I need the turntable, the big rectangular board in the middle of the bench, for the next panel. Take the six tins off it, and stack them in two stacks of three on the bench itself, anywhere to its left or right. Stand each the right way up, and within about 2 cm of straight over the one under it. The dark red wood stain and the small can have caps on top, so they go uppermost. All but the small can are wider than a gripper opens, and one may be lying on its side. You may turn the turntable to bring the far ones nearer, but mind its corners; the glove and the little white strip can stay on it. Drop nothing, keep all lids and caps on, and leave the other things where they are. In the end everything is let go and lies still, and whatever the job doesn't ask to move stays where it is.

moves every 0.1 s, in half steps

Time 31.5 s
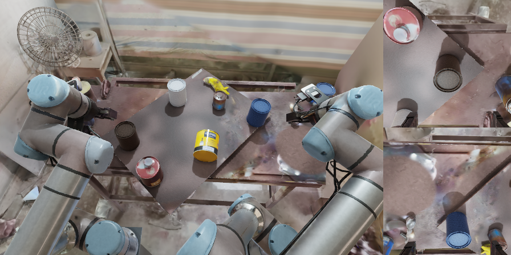C555 R605665373502588548400500504088 L425669375502589545400500505088

R497500506499492506460 L509500507497510494460
R495500512497484510460 L519500516493520489460
R491500517493476517460 L528500524491528485460
R490498521494472519490 L533498529490534481490
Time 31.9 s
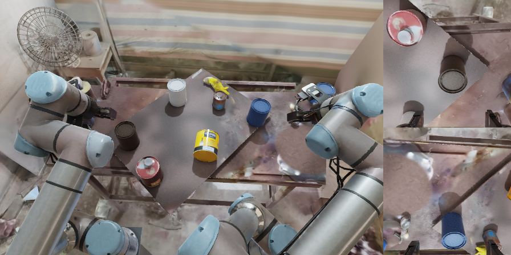C555 R605665374496588547400497498073 L426669376508590542401504511068

R490498521492468521460 L535498533490536481460
R490498523492468521460 L537496535490538479460
R490498523492468523460 L537496535490538479460
R488498523492468523460 L537496535488538479460
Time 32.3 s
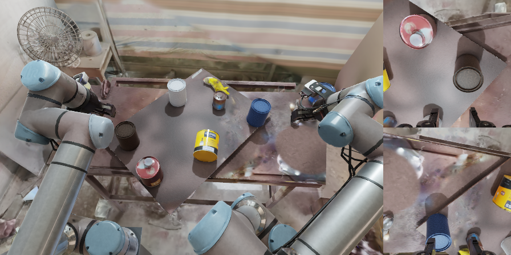C555 R603665377483589542402488485039 L431669380521591536404513526033

R488498523492468523460 L537498535488538479460
R488498523492466523466 L537498533488538477474
R490498523492466523480 L537498533488540477488
R490498523492466523491 L537498533488540477493
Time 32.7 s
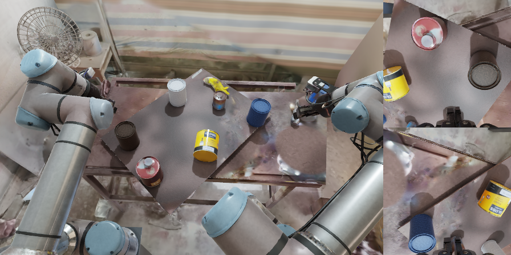C555 R602665380469588536406478473004 L435669384535590526411523540001

R488498523492466523494 L537496533488540477500
R488498523492466523500 L537496533488540479500
R488498523492468523500 L537496533488538479500
R486502523494468521500 L537500531490536479500
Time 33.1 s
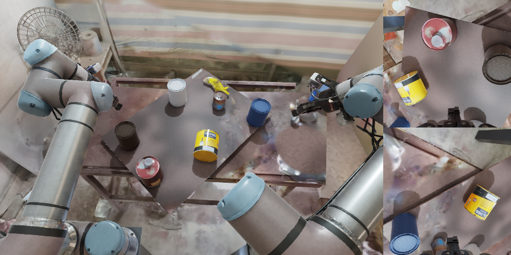C555 R601665382456586527414468461000 L440669388546588515421533552000

R484506521494470521500 L539504531490534481500
R482510522494472519500 L539508529490532481500
R482512520493474517500 L538510527490530483500
R479516516495478514500 L538514521493526485500
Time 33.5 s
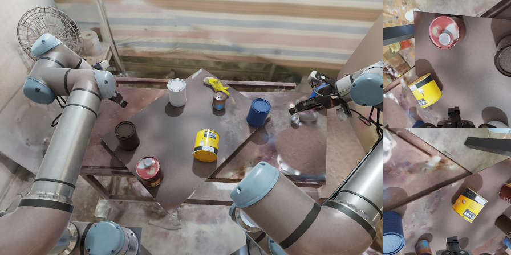C555 R599666385447582519422461452000 L444670391554584504432541561000

R477522514495482512500 L538520519493522487500
R473526512497484510500 L539524515495518488500
R473528510497486510500 L539526513495518490500
R471530511497486510500 L541526513495516490500
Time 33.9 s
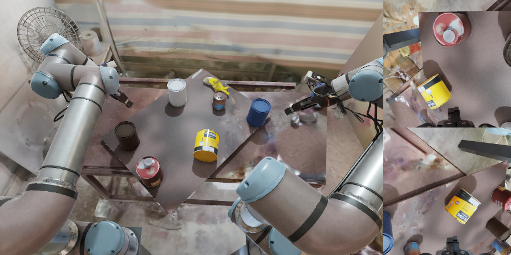C555 R596669386442580514427456447000 L449673393558581498439546565000

R471532511497486510500 L541528513495516490500
R471532511497486510500 L541528513495516492500
R473528508497488508500 L535524511495514492500
R473530508497488508500 L535524511495514492500
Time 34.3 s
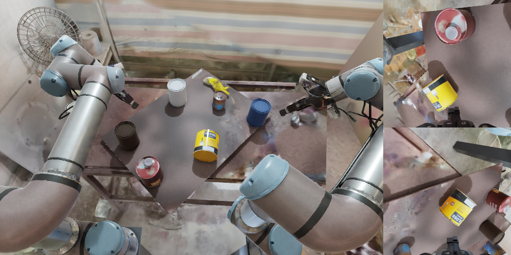C555 R593672387438578510431453444000 L453676394561579493444549567000

R473530508497488508500 L535526509495514492500
R473532508497488508500 L537526509495514492500
R471532509497488508500 L539528511497514492500
R471532509497488508500 L539528511497514492500
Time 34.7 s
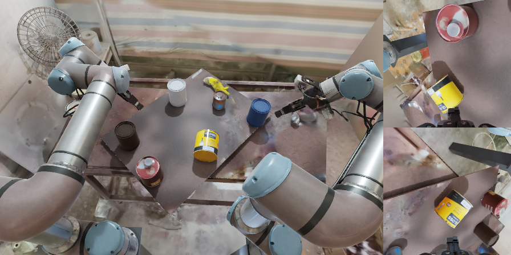C555 R589676388435576506436450441000 L457679395563577487450552570000

R471534509497488508500 L539530511497514492500
R471534509497490506500 L539530511495514492500
R471534509497490506500 L539532511495514492500
R477528508499492506500 L531526507496510494500
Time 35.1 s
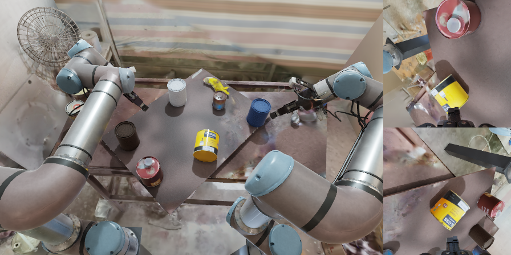C555 R586680389433574502440447439000 L462683397564575482456554571000

R477528508499490506500 L531524507497510494500
R475528508499490506500 L533524509497510494500
R473530508497490506500 L535526509497512494500
R471532509497488508500 L537528511497514492500
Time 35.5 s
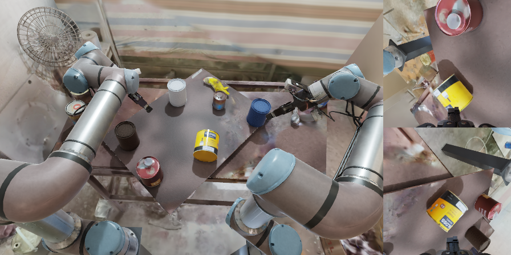C555 R583683390431572498444445438000 L465686398565573479460556572000

R471532509497488508500 L539530511495514492500
R471534509497488508500 L539528511495514492500
R471534509497488508500 L539530511495514492500
R471534509497488508500 L539530511495514492500
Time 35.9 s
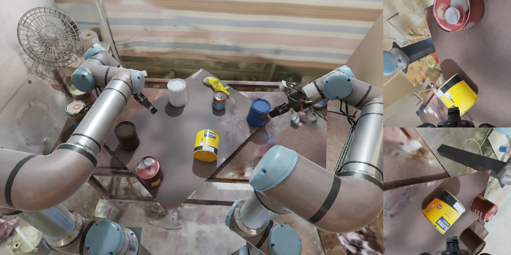C555 R580687391429570495449443436000 L469689399566571474466559573000

R477528508499492506500 L533524507497510494500
R477528508499492506500 L533524507497510494500
R477528508499492506500 L533524507497510494500
R475530508497490506500 L535526509497512492500
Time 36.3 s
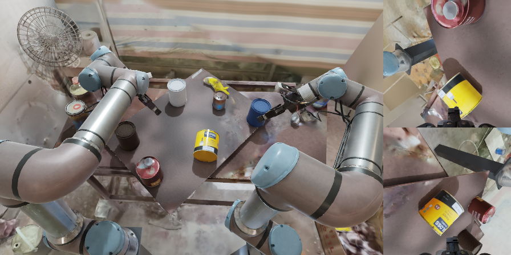C555 R576690392427568491453441434000 L474693400566569470471561574000

R473532508497488506500 L537526511497514492500
R471532509497488508500 L537528511495514492500
R471532509497488508500 L539528511495514492500
R471532509497488508500 L539530511495514492500
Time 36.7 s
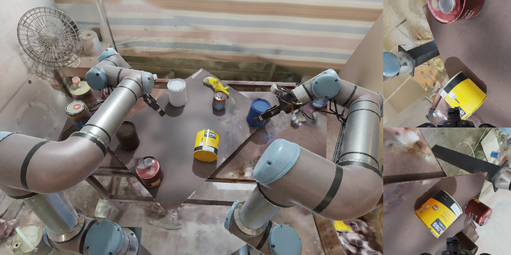C555 R573694393426565486458439433000 L478696401566566465477563574000

R471534509497488508500 L539530511495514492500
R476528506499490506500 L531524509497510494500
R476528506499490506500 L531524509497510494500
R474528506499490506500 L533524509497510494500
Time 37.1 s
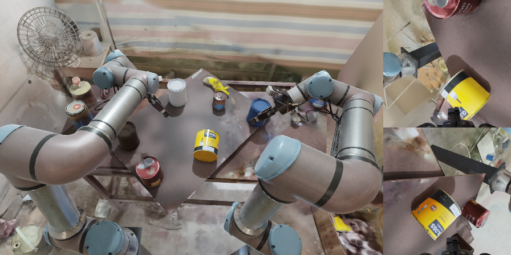C555 R570698394424563482463437432000 L482699402566564461482564574000

R473530508497490506500 L535526509495512492500
R473532508497490508500 L537528509495514492500
R471532509497490508500 L539528511495514492500
R471534511497490508500 L539530511495514492500
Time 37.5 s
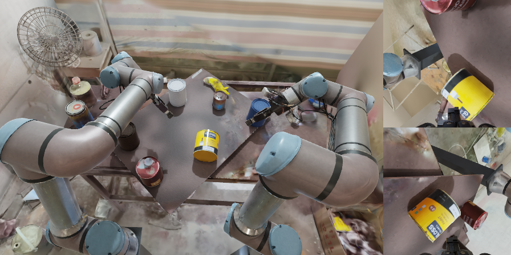C555 R567701395423560478468435431000 L486702403566561456488566574000

R471532511497488508500 L539530511495514492500
R471534511497488508500 L539530511495514492500
R477526508499490506500 L531524507497510494500
R477526508499490506500 L531524507497510494500
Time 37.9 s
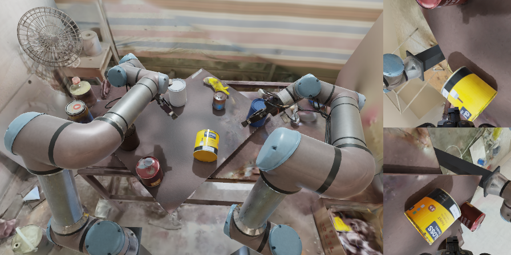C555 R563705396422558474473433431000 L490706404565558452494568573000

R477526508499492506500 L531524507497510494500
R477526508499490506500 L533524509497512492500
R477526508499490506500 L533524509495512492500
R479524508499492506500 L531522509496512494500
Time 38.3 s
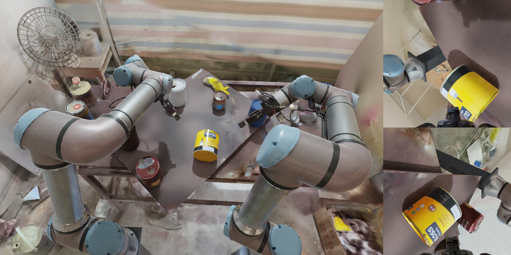C555 R561708397422556471478432430000 L494709405565556448499569573000

R481524508498492504500 L529522508497510494500
R480522506498492504500 L527520508497508494500
R482520506498494504500 L525518506497508494500
R484518505498494504500 L523516506498508496500
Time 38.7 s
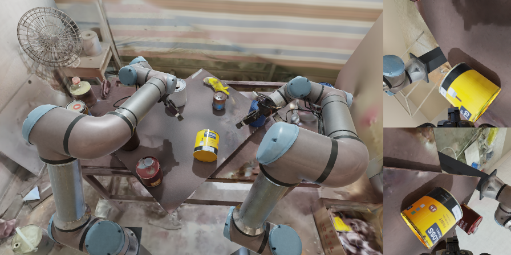C555 R558711397422554468481431430000 L497711406564554445503570572000

R486516505498494504500 L520514504498506496500
R488514505498494504500 L518512504498506496500
R488512505 L516512505498506496500
R488510505 L514510505
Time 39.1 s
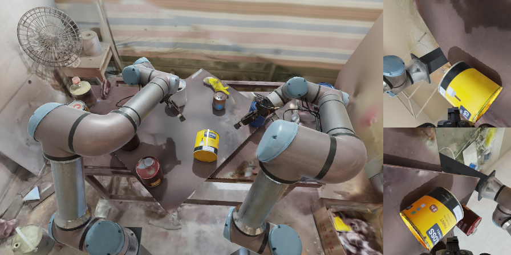C555 R557713398422552466484430430000 L499713406563552443506570571000

R490510505 L512510505
R490510505500496502500 L512508503
R492508505 L510508503500504498500
R494508503 L510506503
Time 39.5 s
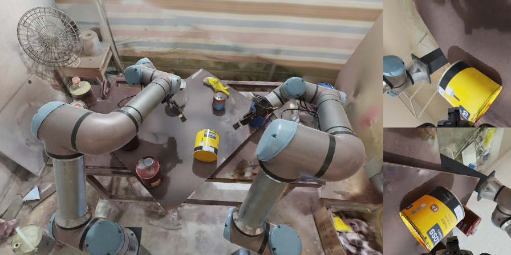C555 R556714398422552465485430430000 L500714406563552442507570571000

R494506503 L508506503
R494506503500498502500 L508506503
R494506503 L508506503500502498500
R494506503 L508506501
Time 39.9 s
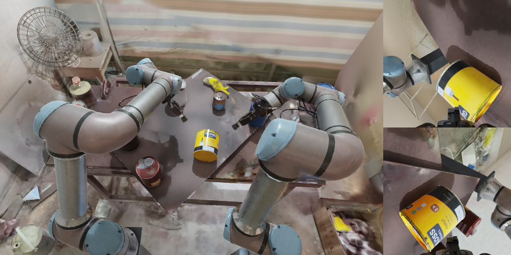C555 R555714398422551464486430430000 L501715407562551441509570571000

R494506503498498502500 L508506501498504498500
R496506502 L508506501
R496506502 L508504503
R496506502 L508504503
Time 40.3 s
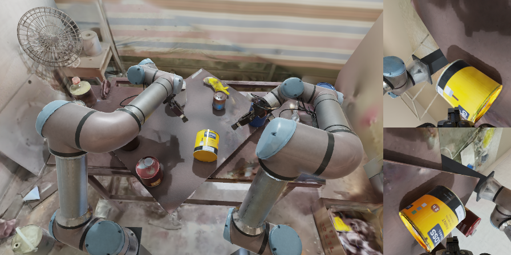C555 R555715399422551464487429430000 L502715407562551440510571570000

R494506503500498502500 L508504503
R494506503 L508506501500502498500
R496504502 L506504501
R496504502 L506504501
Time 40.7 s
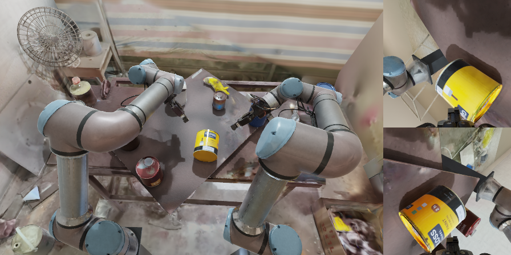C555 R554716399422550463488429430000 L503716407562550439511571570000

L504502502
hold
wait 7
R498510496 L501510494
R495520490500498500500 L503522490
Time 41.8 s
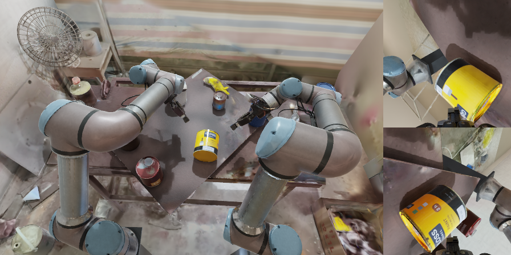C555 R554716399422550463488430430000 L503716407562550439511571570000

R493530487 L505532484
R492538483 L504538480
R490542481 L506542479
R490544481 L506542477
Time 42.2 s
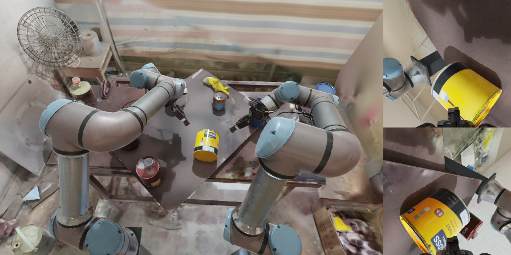C555 R553720397422550463488430430000 L504721405562550439511571569000

R490546481 L506542477
R490546481 L506542477
R492538483 L504532482
R490538483 L504532482
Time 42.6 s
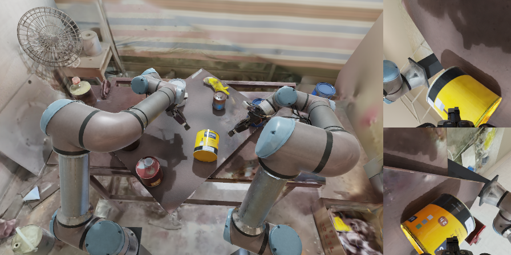C555 R552725395422550462489430430000 L505726403562550439511571569000

R490538483 L504532482
R490540483 L506536479
R490542481 L506538479
R490544481 L506540477
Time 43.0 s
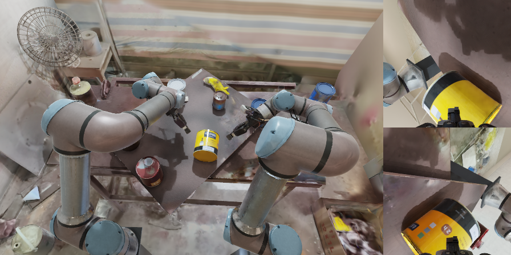C555 R551730393422550462489430430000 L505730401562550439511571570000

R490544481 L506542477
R488546481 L506544477
R488544481498498500500 L506544477
R490536483 L504536482
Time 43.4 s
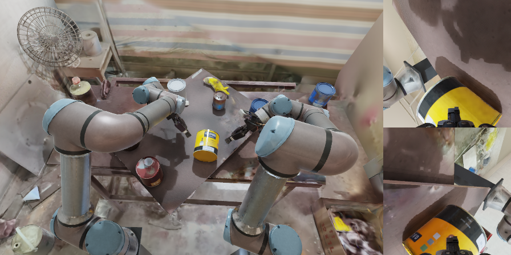C555 R549735391422550462489430430000 L506735398562550439511571570000

R493534485 L504536482
R493532485 L505532484
R493532485 L505532484
R493532485 L503530486
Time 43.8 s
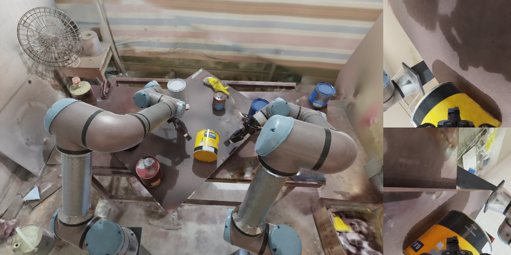C555 R549739390422550461489429430000 L507739396562550439511571570000

R493530487 L503530486500498500500
R495528486 L503528486
R495524488 L503526488
R495522488 L503522488
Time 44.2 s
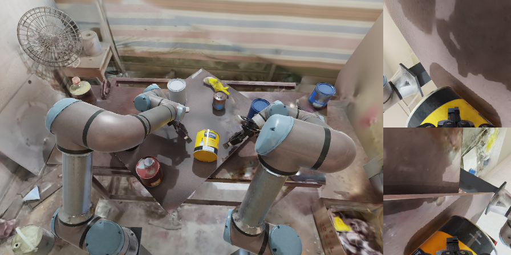C555 R548742388422550461489429430000 L507742395562550440511571570000

R495520490 L503520490
R495516492 L501516492
R494512495 L503512494
R492508497 L508508495
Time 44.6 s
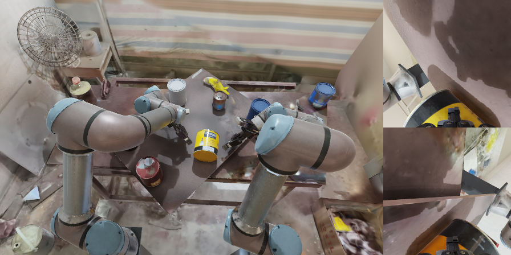C555 R547744388422550461489429430000 L508744394562550440511571570000

R490506499 L510506495
R488504499 L510504497
R488504499 L510504497
R488502499 L510504497
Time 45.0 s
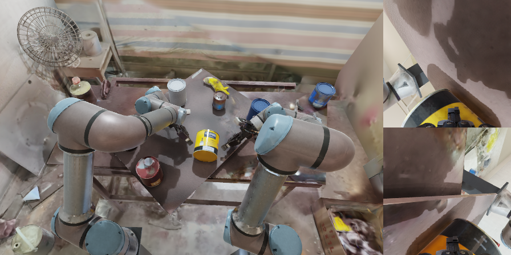C555 R546745388422550461489429430000 L509744393562550440511571570000

R490502499 L508504497
R490502499 L508504497
R490502499 L508504497
R490502499 L508502497
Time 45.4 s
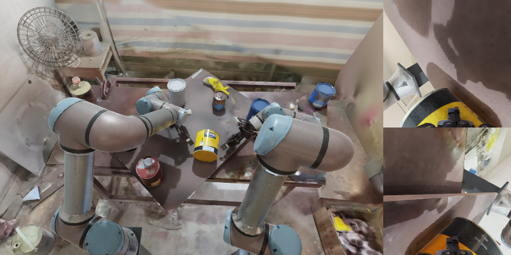C555 R545745388422550461489429430000 L510745393562550440511571570000

R492502499 L508502497
R492502499 L508502497
R492502499 L508502497
R492502499 L508504497
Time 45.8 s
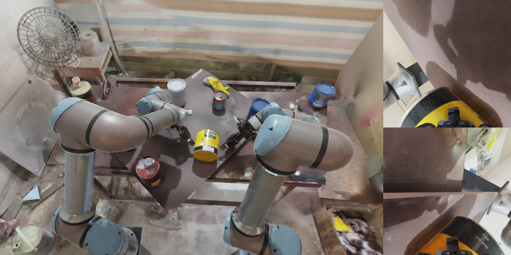C555 R544745388422550461489429430000 L511745393562550440511571570000

R492502499 L508504497
R492502499 L506504497
R494502499 L504502498
R496502498
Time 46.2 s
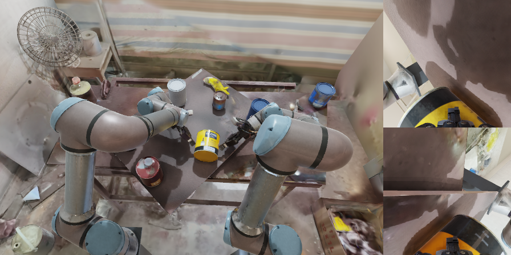C555 R543745388422550461489429430000 L512745393562550440511571570000

R496502498
R496502498
R496502498
R496502498
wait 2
L502500500
R496500498 L504498500
R496492498 L504492500
R496486498 L504486500
R498470498 L504470500
R498456498 L504454500
R508440501 L514434503
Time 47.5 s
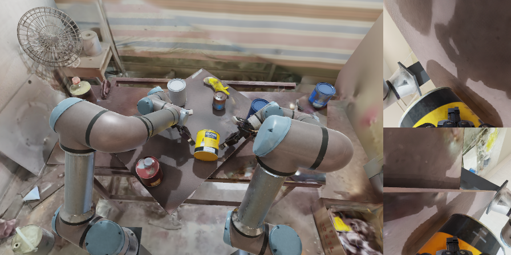C555 R543743388423550461489429430000 L512743393562550440510571570000

R516428503 L524424504
R526428504 L533424505
R531432505 L539428507
R529444506 L537440505
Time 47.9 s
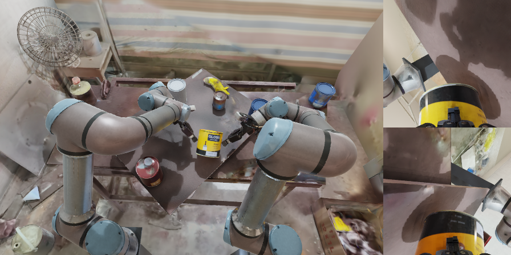C555 R546735389423550461489429430000 L515736393562550440510571570000

R524456504 L531450505
R516470503 L522464504
R510480501 L516474503
R504488500 L510482501
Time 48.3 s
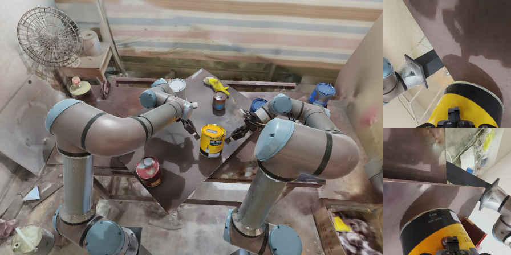C555 R549731389423550461489429430000 L517732394562550440510571570000

R502492500 L508488501
R500494500 L506490499
R500496500 L506490499
R498496500 L504490500
R498496498 L504492500
R497506506 L503500508
R497514514 L503510516
R496522520 L502518522
R494526525 L502524526
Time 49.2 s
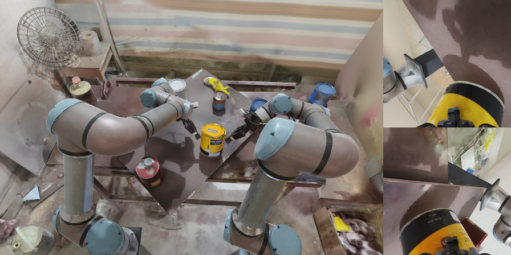C555 R549732390423550461489429430000 L518732394562550440510571570000

R494524523 L502522524
R493522511508500499500 L501520512508500497500
R494518501514500497500 L500518502516498495500
R493516491520500496500 L499516492522498494500
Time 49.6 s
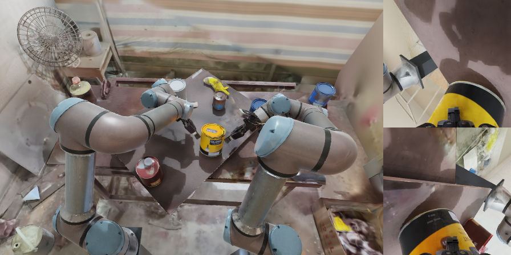C555 R549735392423551462489430429000 L517735397562551440511570571000

R500500500500500500500 L500500500500500500500
R500500500 L500500500
hold
hold
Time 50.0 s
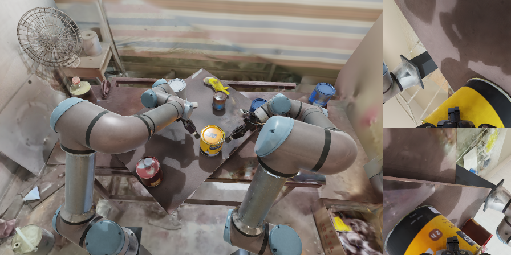C555 R549735393423551462489430429000 L517735397562551440511570570000

hold
hold
hold
hold
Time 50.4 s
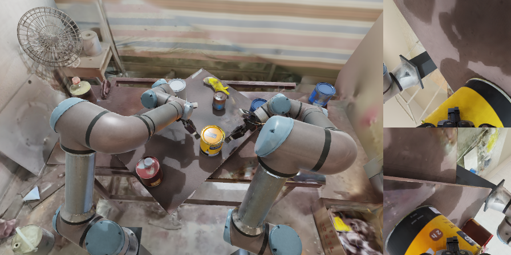C555 R549735393423551462489430429000 L517735397562551440511570571000

R508500495500500500526 L490500499500500500526
R517500492500500500526 L480500500500500500526
R516506497518498498540 L482506500518496498540
R510510503534494497540 L486510501534494497540
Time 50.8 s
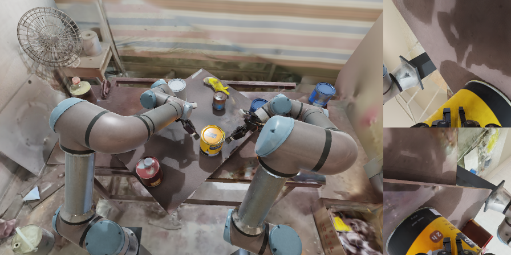C555 R550735392423552463489432428015 L516736397562552441511569572019

R503514508548492496540 L494512503550492496540
R495516512558490495540 L500514502560490495540
R491518515564490495540 L504514502564488495540
R489518515566488494540 L506514501566488494540
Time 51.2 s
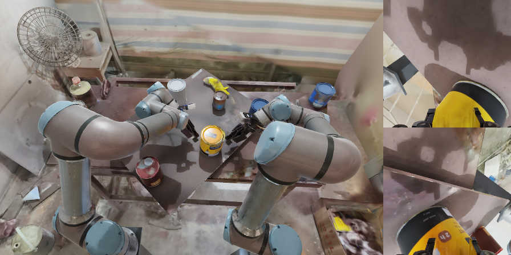C555 R550737394425560472491450414049 L516738397565562457509551586054

R489518515566488494540 L508514503568486494540
R487518515568488494534 L508512503568486494527
R487518513564488495521 L508512503566488494516
R487516513562490495512 L508510503562488495509
